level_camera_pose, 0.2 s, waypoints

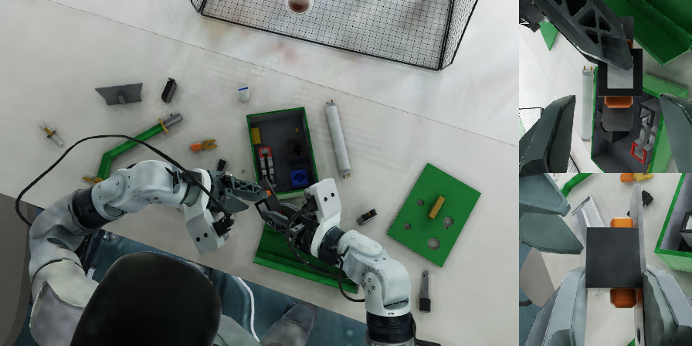R 17 796 163, -77 40 50, 63 62 48, 29. L -17 771 175, 78 62 -2, -62 77 -16, 48. Camera 889, -1 96 28, 100 1 0
R504699291423540550563562548029 L496693294578562498438577484048

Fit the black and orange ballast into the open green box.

R504699291423540550563562548016 L497694294578562498438577484049
